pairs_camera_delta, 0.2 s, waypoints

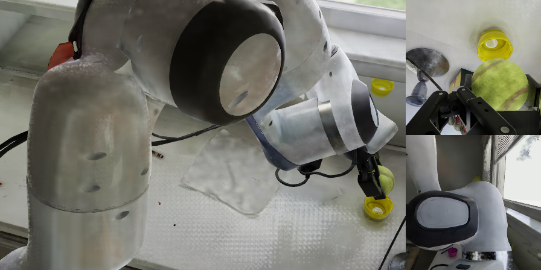R 356 97 942, 51 66 55, 21 -72 67, 64. Camera 873, 0 -67 -74

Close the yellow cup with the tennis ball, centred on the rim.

position x=+11 y=-7 z=-1 rotation rx=-0.4 ry=+2.5 rz=-1.0 grip=-39
